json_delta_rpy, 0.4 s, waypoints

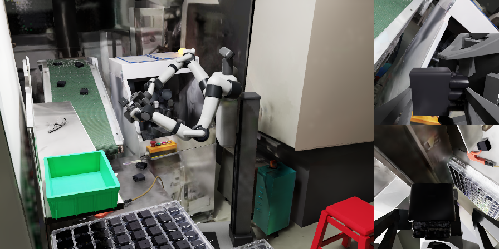R 512 -7 363, 55 76 -35, -64 10 -76, 82. L 522 12 361, 18 -98 -6, -77 -17 62, 53. Camera 374 1802 918, -8 -94 -34, -100 9 0

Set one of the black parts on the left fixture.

{"right": {"position": {"x": 11.9, "y": 10.4, "z": -5.1}, "rotation": {"roll": 0.2, "pitch": -0.1, "yaw": -0.3}}, "left": {"position": {"x": 0.1, "y": 0.1, "z": -0.1}, "grip": 0.48}}
